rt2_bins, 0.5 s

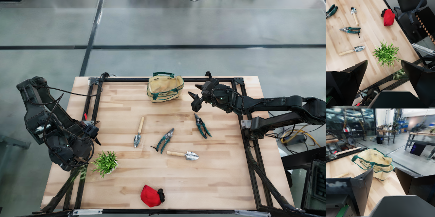R 184 -133 195, 63 69 -34, 74 -67 1, 51. L -134 317 211, -19 -41 -89, -88 47 -2, 81. Camera -260 11 925, 42 1 -91, 0 -100 -1

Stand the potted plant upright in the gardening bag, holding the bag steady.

0 134 131 128 126 130 122 98 122 132 128 141 123 124 0
